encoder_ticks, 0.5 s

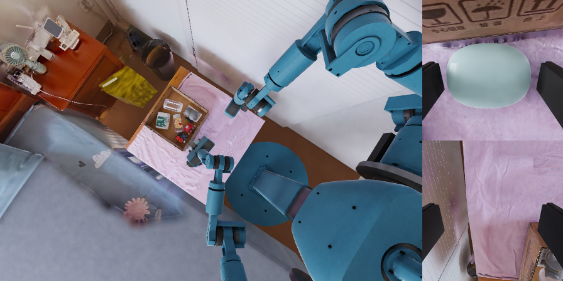R joints 13 103 -56 -86 -66 -38 81, 456 -216 159, 5 -7 -100, 0 100 -7, 72. L joints -110 -108 151 -71 7 84 -57, 508 50 25, 34 -4 -94, -10 -99 1, 71. Camera 429 21 1052, 3 -4 -100, -83 -56 0
2200,3220,1407,1067,1294,1611,2970,72,801,824,3767,1241,2133,3008,1398,71

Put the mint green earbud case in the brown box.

2200,3220,1407,1067,1294,1611,2970,72,799,824,3765,1257,2133,2994,1398,48
